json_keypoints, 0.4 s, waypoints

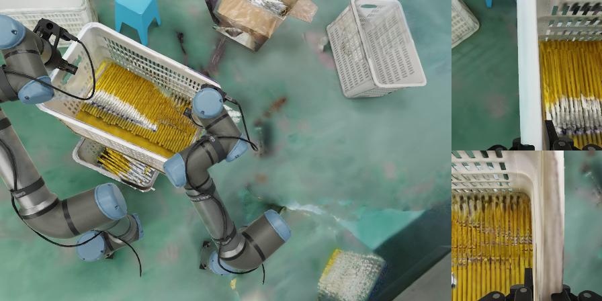R 492 -54 574, 20 -7 -98, -26 -97 2, 13. L 585 417 577, 30 -10 -95, -27 -96 2, 13. Camera 142 21 1503, 27 -18 -95, 13 -97 22
{"right": {"points": [467.4, -45.1, 690.9, 495.9, -38.1, 573.4, 487.5, -69.6, 574.0]}, "left": {"points": [549.3, 428.8, 690.8, 581.1, 401.0, 577.3, 589.7, 432.5, 576.7]}}

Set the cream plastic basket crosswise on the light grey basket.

{"right": {"points": [467.2, -42.3, 687.0, 495.2, -40.8, 569.8, 490.0, -60.2, 570.1]}, "left": {"points": [551.1, 434.1, 683.3, 585.1, 412.3, 569.8, 590.4, 431.8, 569.5]}}
